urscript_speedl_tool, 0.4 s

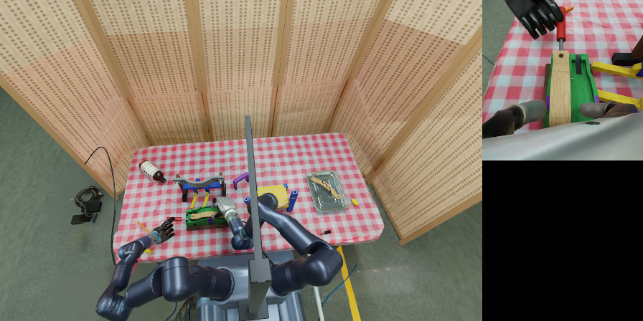R -165 1156 489, -77 63 -8, -10 1 100, 36, tips -11 90 122, -27 120 149, -30 76 98, -43 78 82, -58 81 72. L -363 1193 470, 53 -1 85, -26 95 18, 19, tips -3 93 114, 16 110 146, 17 78 90, 32 83 76, 51 85 69. Camera 1282, -2 83 56, 100 2 0

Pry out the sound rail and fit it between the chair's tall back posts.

speedl(in_tool([-0.003, -0.010, 0.022, 0.00, 0.00, 0.00]), a=5) # right
rq_move(145) # right
set_thumb([0.000, 0.000, 0.000]) # right
set_index([0.000, 0.000, 0.000]) # right
set_middle([0.000, 0.000, 0.000]) # right
set_ring([0.000, 0.000, 0.000]) # right
set_little([0.000, 0.000, 0.000]) # right
speedl(in_tool([0.000, 0.000, 0.000, 0.00, 0.00, 0.00]), a=5) # left
rq_move(255) # left
set_thumb([0.000, 0.000, 0.000]) # left
set_index([0.000, 0.000, 0.000]) # left
set_middle([0.000, 0.000, 0.000]) # left
set_ring([0.000, 0.000, 0.000]) # left
set_little([0.000, 0.000, 0.000]) # left
